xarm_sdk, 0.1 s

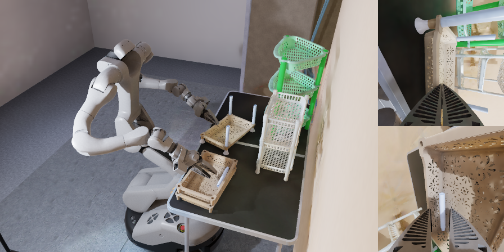R 556 -239 102, 74 24 -63, -66 7 -75, 42. L 438 269 58, 87 -34 -36, 35 -11 93, 0. Camera 886 -1462 1253, -28 77 -56, 94 34 0
right.set_servo_cartesian([555.6, -238.8, 102.5, -130.0, 12.3, -82.1])
right.set_gripper_position(300)
left.set_servo_cartesian([438.3, 269.2, 57.9, 111.4, 1.1, 68.8])
left.set_gripper_position(0)

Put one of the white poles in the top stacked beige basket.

right.set_servo_cartesian([549.2, -241.6, 103.5, -130.5, 12.4, -82.6])
right.set_gripper_position(462)
left.set_servo_cartesian([435.6, 272.1, 50.1, 112.5, 1.0, 69.1])
